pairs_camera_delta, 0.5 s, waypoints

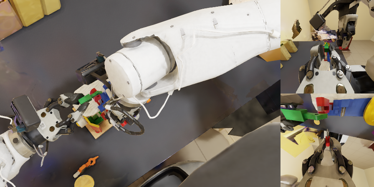R -47 59 726, -21 43 88, 75 -51 42, 12. L -134 18 706, 82 -57 2, 56 80 -23, 13. Camera 1001, 0 -27 -96

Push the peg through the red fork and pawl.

R: position x=-14 y=-1 z=-6 rotation rx=-0.1 ry=+1.2 rz=+3.8 grip=-12 | L: position x=+0 y=+0 z=+0 rotation rx=-0.1 ry=+0.0 rz=+0.1 grip=-13
